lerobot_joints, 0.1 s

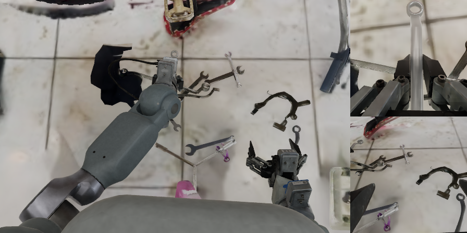R joints -113 74 28 122 12 -14 3, 310 -218 233, 82 9 -57, 12 -99 1, 101. L joints 49 -81 8 -70 -42 34 -33, 540 58 65, 58 -4 -81, -7 -100 0, 14. Camera 103 15 1196, 25 2 -97, 7 -100 0
{"right_j1.pos": -113.3, "right_j2.pos": 73.7, "right_j3.pos": 27.9, "right_j4.pos": 122.3, "right_j5.pos": 11.8, "right_j6.pos": -13.7, "right_j7.pos": 3.4, "right_grip.pos": 100, "left_j1.pos": 48.9, "left_j2.pos": -81.3, "left_j3.pos": 7.7, "left_j4.pos": -70.2, "left_j5.pos": -42.3, "left_j6.pos": 33.6, "left_j7.pos": -33.2, "left_grip.pos": 14}

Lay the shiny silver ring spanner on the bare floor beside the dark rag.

{"right_j1.pos": -113.3, "right_j2.pos": 73.7, "right_j3.pos": 27.9, "right_j4.pos": 122.3, "right_j5.pos": 11.8, "right_j6.pos": -13.7, "right_j7.pos": 3.4, "right_grip.pos": 100, "left_j1.pos": 48.9, "left_j2.pos": -81.1, "left_j3.pos": 7.7, "left_j4.pos": -70.5, "left_j5.pos": -42.4, "left_j6.pos": 33.6, "left_j7.pos": -33.2, "left_grip.pos": 0}
